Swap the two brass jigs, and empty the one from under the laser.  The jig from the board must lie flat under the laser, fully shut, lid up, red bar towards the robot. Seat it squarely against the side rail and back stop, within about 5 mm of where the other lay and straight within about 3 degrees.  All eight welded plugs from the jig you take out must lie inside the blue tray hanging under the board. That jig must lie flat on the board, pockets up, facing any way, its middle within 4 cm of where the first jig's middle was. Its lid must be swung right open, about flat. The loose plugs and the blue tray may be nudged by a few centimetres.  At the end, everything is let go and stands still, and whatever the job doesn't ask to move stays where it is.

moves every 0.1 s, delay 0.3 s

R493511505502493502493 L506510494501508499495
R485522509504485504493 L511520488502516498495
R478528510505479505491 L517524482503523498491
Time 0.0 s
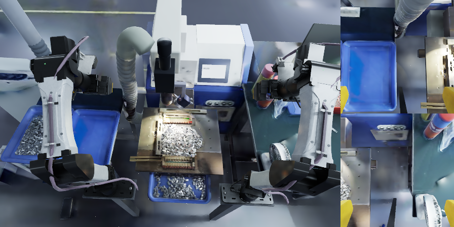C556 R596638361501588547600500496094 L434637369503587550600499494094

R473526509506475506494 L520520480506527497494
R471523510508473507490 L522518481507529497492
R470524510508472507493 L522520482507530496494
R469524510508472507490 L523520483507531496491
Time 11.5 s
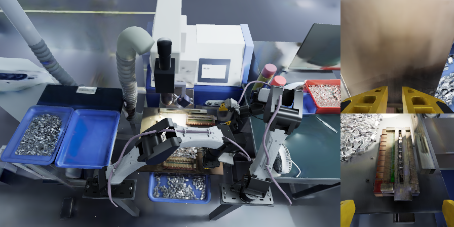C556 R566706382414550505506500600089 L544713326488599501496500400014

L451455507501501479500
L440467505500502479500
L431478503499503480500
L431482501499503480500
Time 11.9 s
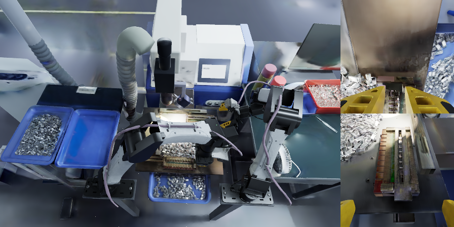C556 R566706382414550505506500600089 L535702327500600500497500400019

L432485499499504479500
L434487497500505479500
L435491496500506479508
L437494495500507478508
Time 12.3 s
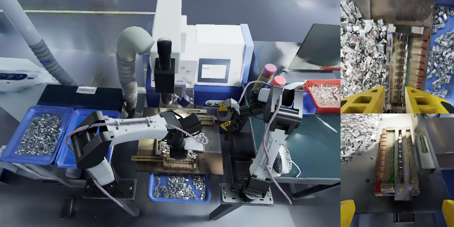C556 R566706381414551505506500600089 L513695330523597500500500400019

L439497493501509478508
L440499490501511477505
L444499490504513475508
L448497492507515473506
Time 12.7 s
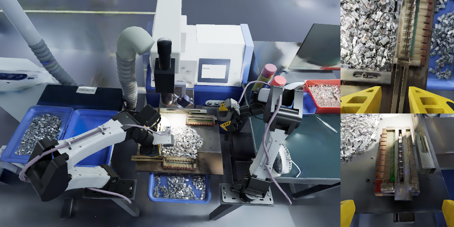C556 R566706381414551505506500600089 L489691333542591501506498400027

L473496495512517478500
L493497499516517485500
L503496501515513491500
L505497498510508494500
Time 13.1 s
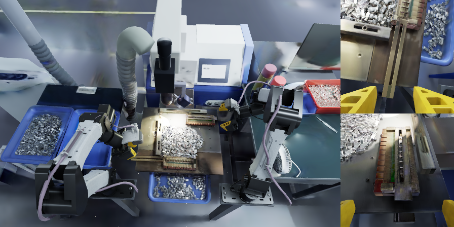C556 R566706381414551505506500600089 L466691332558581495509488401036

L504499497505504496500
L503500497503502497500
L503500497502501497500
L503501497
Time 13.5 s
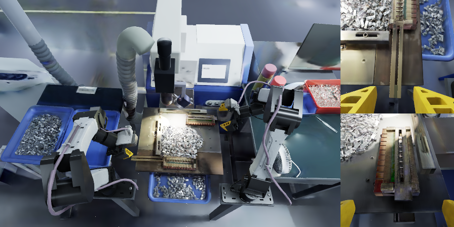C556 R566706381414551505506500600089 L465691332565576496496498400036

L502501496
L501501497
hold
hold
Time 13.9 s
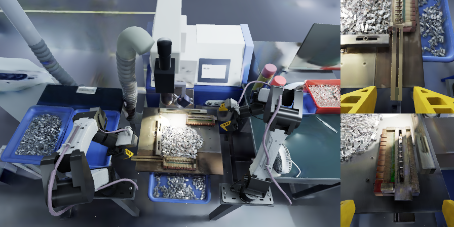C556 R566706381414551505506500600089 L466690332566575497495500400036

hold
hold
hold
L486521499498500513507
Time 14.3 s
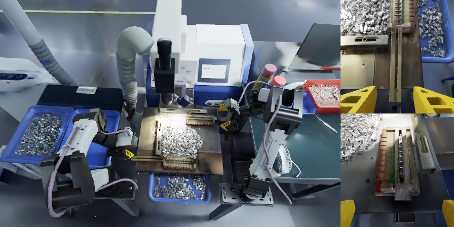C556 R566706381414551505506500600089 L466691332567574497495501400036

L473542499497500525507
L472551499497500528510
L477550498496500525507
L488544497496500515505
L497539497496500507500
L501532496496500503487
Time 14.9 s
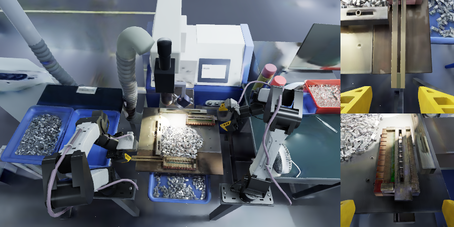C556 R566706381414551505506500600089 L461701333554584500494503400047

L502526495496501502487
L500516496497501502493
L500508497497501502500
L499504499
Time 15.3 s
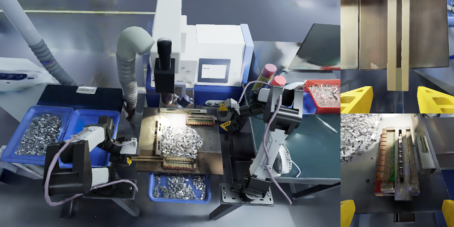C556 R566706381414551505506500600089 L460713333548588499494502400041

L499503500
L499503500
L499503500
L499502500
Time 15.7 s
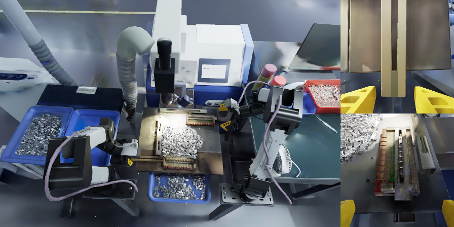C556 R566706381414551505506500600089 L460716332548588497494500400037

L498502501
L498501501
hold
hold
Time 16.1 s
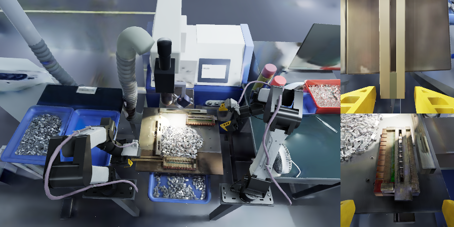C556 R566706381414551505506500600089 L461716332548588496493499400037

hold
hold
L501499502501500500492
L501499503501500500492
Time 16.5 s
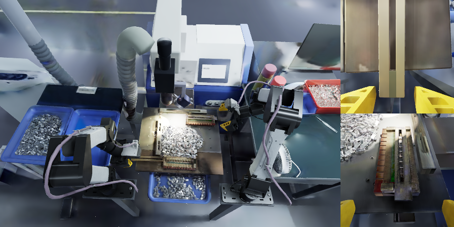C556 R566706381414551505506500600089 L460717332546588496493499400037

L501499503501499500483
L500499503501499500486
L500498502501500500494
L500498502
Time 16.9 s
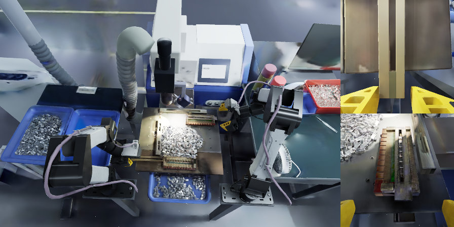C556 R566706381414551505506500600089 L460717332546589496493499400027

L500498502
L500498502
L500492502
L499485502
L500478504
L502476505
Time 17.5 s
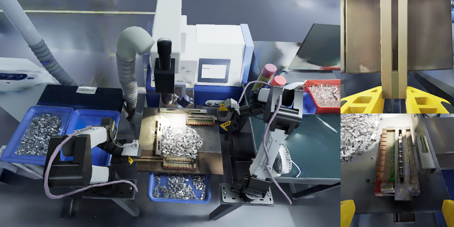C556 R566706381414551505506500600089 L460717332546589496493499400019

L504471505502500498500
L506466504502500498500
L511460505503500498500
L515457505503500497500
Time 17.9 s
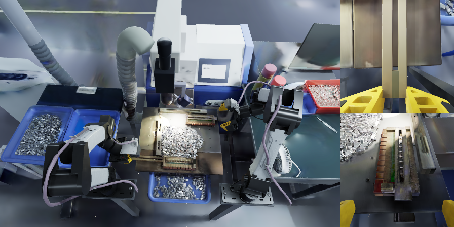C556 R566706381414551505506500600089 L460711332545589495493498400019

L520457504502499497500
L524458503501499497500
L527461502500498497500
L529464501500497496500
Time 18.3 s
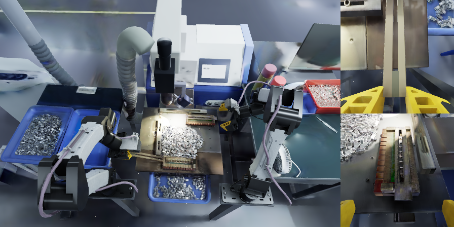C556 R566706381414551505506500600089 L462698332544590496492500400019

L528469500499496496500
L527472500499496496500
L519481500498496496500
L511488500498496497500
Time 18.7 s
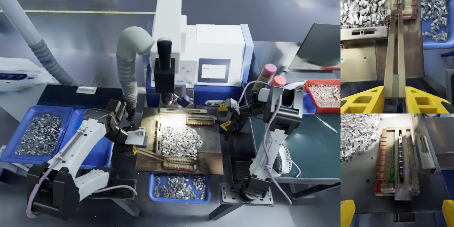C556 R566706381414551505506500600089 L470687332543590497490501401019

L506492501498497497500
L505493501499498497500
L504493501499498497500
L504493501500498497500
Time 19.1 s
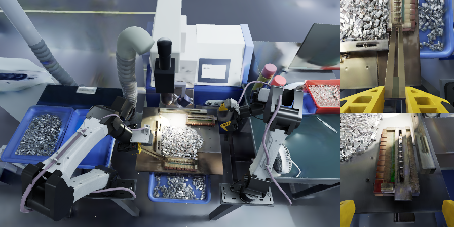C556 R566706381414551505506500600089 L475683332544590497491500400019

L504494501500499497500
L504495501500500497500
L504496501
L503497500
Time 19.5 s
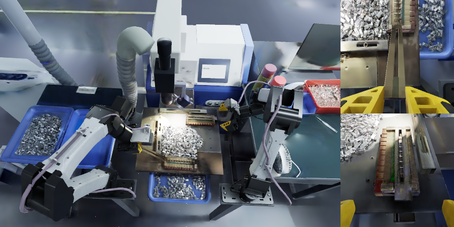C556 R566706381414551505506500600089 L475683332544590497493500400019

L502499500
hold
hold
hold
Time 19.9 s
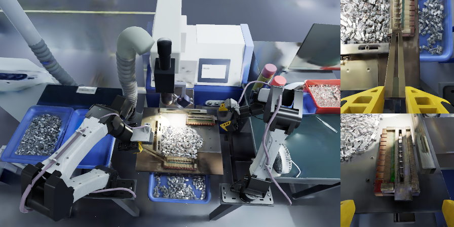C556 R566706381414551505506500600089 L476681332546589497493500400019

hold
L504498500500500503500
L508496501500500506500
L512494501500499509500
L512495501500498511500
L514494501500497513500
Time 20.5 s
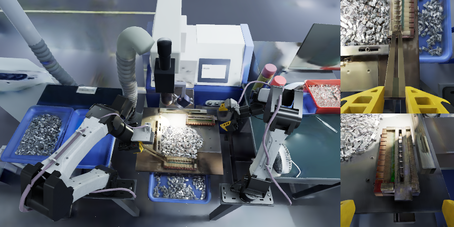C556 R566706381414551505506500600089 L477680332546589497492500400019

L515494501501497515500
L517494501501496518500
L518495501501496519500
L521496503502495520500
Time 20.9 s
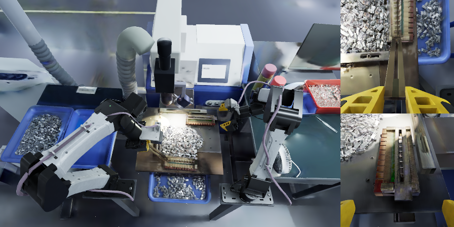C556 R566706381414551505506500600089 L483677331537593496490500400019

L522497504503495520500
L523499504504496520500
L523501505505496519500
L524503505505496519500
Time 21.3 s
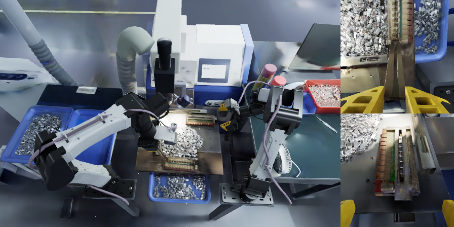C556 R566706381414551505506500600089 L492674330519598495489497401019

L524505506505497519500
L529508506505497514500
L533512506506498510500
L537519506505498507500
